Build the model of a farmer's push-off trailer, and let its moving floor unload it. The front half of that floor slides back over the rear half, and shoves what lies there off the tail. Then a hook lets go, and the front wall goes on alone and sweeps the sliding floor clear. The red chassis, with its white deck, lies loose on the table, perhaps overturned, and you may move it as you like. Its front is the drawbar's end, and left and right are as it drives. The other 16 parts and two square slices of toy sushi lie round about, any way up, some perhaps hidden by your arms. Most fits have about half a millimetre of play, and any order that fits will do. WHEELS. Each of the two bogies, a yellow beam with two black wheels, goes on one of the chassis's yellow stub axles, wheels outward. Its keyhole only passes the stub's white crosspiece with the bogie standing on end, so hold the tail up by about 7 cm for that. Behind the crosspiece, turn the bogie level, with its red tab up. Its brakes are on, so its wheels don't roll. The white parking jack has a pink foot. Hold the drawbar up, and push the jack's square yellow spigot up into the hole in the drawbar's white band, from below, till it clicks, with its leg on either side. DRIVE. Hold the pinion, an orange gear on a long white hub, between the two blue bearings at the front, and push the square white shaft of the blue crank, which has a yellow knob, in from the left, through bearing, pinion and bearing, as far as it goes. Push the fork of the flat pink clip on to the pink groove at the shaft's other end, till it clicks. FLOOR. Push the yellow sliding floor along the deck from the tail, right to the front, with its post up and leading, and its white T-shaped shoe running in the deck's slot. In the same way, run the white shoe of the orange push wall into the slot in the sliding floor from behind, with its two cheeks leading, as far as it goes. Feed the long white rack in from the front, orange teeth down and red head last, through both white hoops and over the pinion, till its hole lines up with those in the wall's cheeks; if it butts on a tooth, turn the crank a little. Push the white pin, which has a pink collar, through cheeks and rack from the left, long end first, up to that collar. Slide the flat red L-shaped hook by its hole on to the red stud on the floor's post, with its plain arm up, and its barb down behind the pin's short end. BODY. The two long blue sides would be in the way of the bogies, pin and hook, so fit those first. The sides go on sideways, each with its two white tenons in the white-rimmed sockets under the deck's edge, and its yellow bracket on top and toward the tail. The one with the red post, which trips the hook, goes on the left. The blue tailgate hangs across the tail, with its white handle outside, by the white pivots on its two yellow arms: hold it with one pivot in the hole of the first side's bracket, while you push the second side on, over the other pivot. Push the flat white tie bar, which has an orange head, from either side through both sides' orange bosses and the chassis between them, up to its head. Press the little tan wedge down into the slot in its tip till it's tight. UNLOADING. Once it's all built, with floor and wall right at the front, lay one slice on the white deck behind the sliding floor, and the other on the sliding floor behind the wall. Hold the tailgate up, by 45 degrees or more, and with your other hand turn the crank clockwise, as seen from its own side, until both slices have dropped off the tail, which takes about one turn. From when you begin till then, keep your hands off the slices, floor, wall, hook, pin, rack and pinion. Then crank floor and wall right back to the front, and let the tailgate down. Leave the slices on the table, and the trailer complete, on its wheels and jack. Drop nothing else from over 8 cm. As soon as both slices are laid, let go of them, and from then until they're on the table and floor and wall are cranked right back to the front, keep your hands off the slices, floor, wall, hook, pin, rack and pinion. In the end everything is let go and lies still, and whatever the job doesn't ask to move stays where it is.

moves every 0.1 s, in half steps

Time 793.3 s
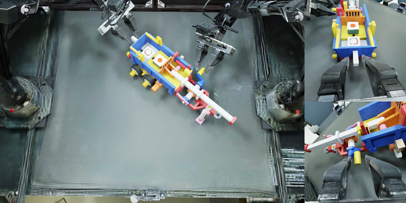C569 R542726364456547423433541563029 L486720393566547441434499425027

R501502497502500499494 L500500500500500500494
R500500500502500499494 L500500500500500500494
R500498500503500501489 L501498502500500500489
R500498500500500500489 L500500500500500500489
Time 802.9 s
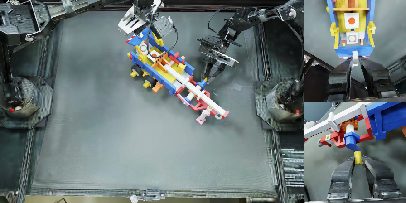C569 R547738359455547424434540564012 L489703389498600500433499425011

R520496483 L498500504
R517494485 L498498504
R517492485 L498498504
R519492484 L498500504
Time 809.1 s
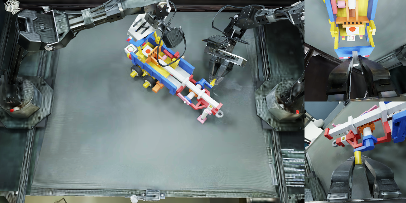C569 R553732355461548421432543560012 L491701387479597514436497424011

R497506502 L507498496
R497506502 L508496498
R497504502 L505496497
R497504502 L505496497
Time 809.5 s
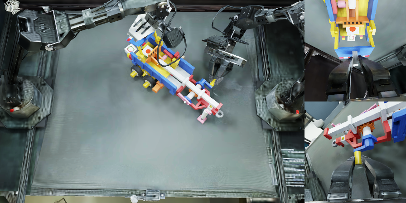C569 R553732355461547421433544560012 L491701387479597515436498424011

R497502502 L507496496
L507498496
L505496497
R498496501 L505496497
R499490503 L505498497
R499488503 L502496496
R499486503 L502496496
R499482503 L503498498
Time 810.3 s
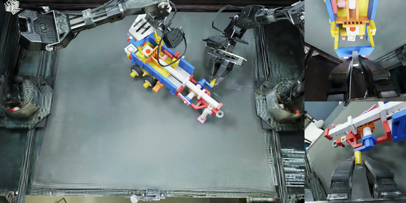C569 R554731355461547421433544560012 L491701387479597515436498424011

R499482503 L502498496
R499480505 L503498498
R497480507 L502496496
R497480507 L502498496
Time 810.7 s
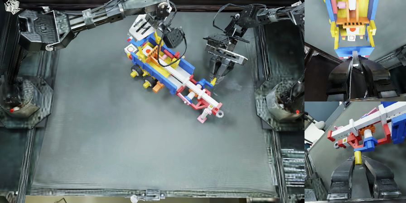C569 R554729355461547421433545560012 L491701387479597515436498424011

R493480509
R492480510
R492482510 L501498497
R488482512 L502496499
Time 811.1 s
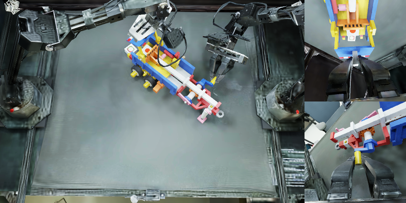C569 R553728356461546421434545560012 L491701387479597515435498424011

R488482514
R488482512 L501498497
R486484515
R484484516
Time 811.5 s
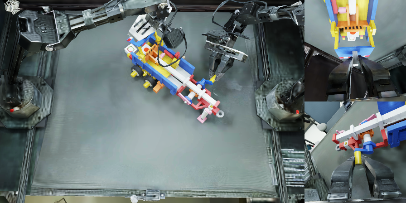C569 R552726357461546420434546559012 L491701387479597515435498424011

R485486514
R485488514
R482488517505500501500
R485490514 L502498496
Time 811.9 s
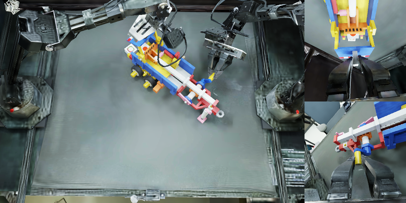C569 R551724358461546420434546559012 L491701387479597516435498424011

R483490515 L501496497
R481492516
R486494515
R485498514
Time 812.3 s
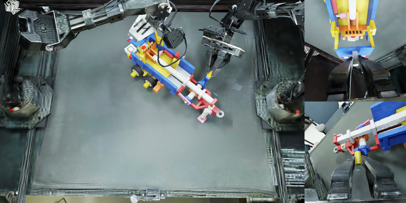C569 R549723359460547421433544560012 L491701387479597516435498424011

R484500516
R485498514
R488502514 L501496497
R487502513
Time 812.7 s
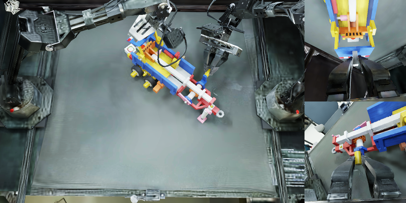C569 R548723361460547421433544560012 L491701387479597516435498424011

R488502514
R487504513
R487504513
R488504512
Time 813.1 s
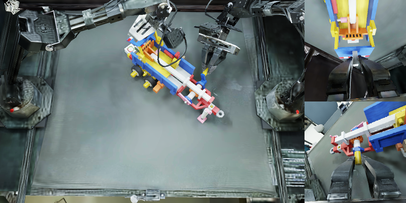C569 R546724362460547421434544560012 L491701387479597516435498424011

R487506513
R488508514
R488508512
R488508512
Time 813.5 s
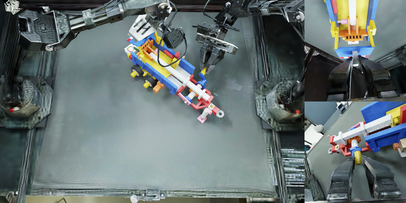C569 R545725363460547421434545560012 L491701387479597516435498424011

R488510512
R488510512
R490510511
R490512511
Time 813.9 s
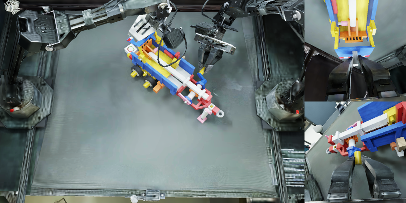C569 R544727364460546421434545560012 L491701387479597516435498424011

R492510510
R493508509
R495504508
R494502506
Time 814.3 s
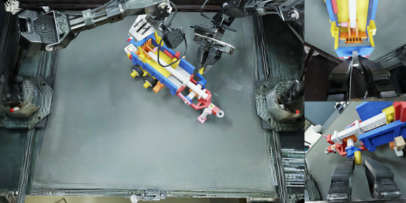C569 R543727365460546421434545560012 L491701387479597516435498424011

R494502506
R495502508
R496502505
R496500505
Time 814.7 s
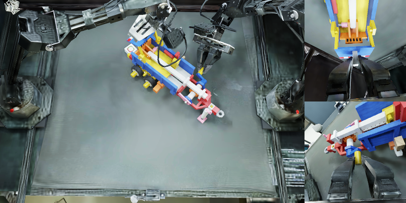C569 R543728365461547421434545560012 L491701387479597516435498424011

R498500504
R496500505
R499494503 L499498498
R501490502 L498498501
R503488501 L498498501
R505486497 L497498502
R507482496
R506482494
R509482492
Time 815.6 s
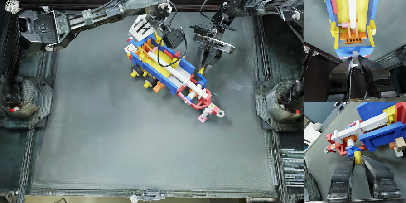C569 R544727365461548421433544560012 L491701387479597516435498424011

R511480491
R513482490
R514482489
R515484486 L497498502
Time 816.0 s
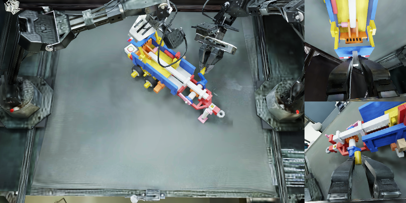C569 R545726364461549422433543560012 L491701387480597516435499424011

R513484487 L497498502
R515486486 L497498502
R517486485 L495498503
R517488485 L496500505
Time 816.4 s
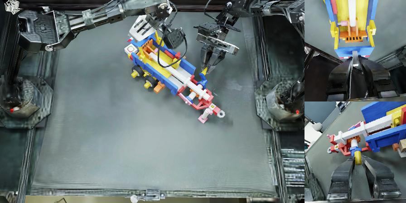C569 R546725363460549422433543561012 L492701387480597515435499424011

R519490484 L497498502
R520494483 L496498505
R519494484 L497498502
R520496483 L498500504
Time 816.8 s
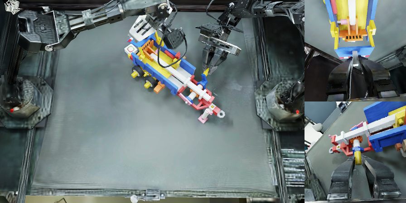C569 R547724362459548422433543561012 L491701387480597515435499424011

R521500480 L498498504
R519500482 L496498505
R520504483 L498498504
R522506482 L498498504
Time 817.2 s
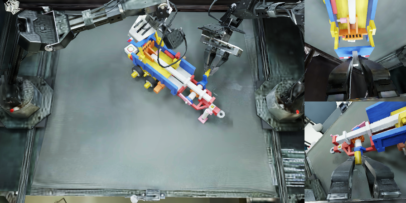C569 R548723361459548423433542562012 L491701387480597515435499424011

R522506482 L498498504
R523508479 L498498504
R524512481
R523514479498496497500
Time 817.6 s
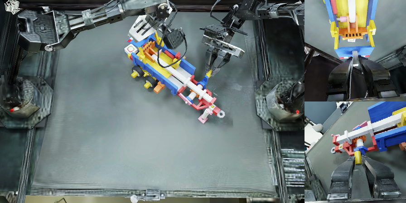C569 R549723360457547423433541562012 L491701387480597515435498424011

R524516478497496495500
R500500500500500500500 L500500500
R500500500 L500500500
R503502498
R505502497
R504502495
R508502493
R513502490 L498502501499500498500
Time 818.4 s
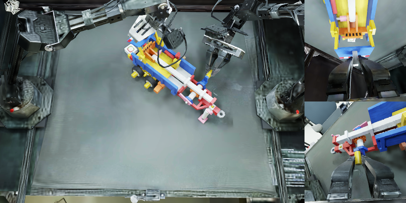C569 R549723360457547423433540562012 L491701387480597515435499424011

R513504490
R517504485 L498502504496500498500
R520506483 L499504503
R519506484 L499504503
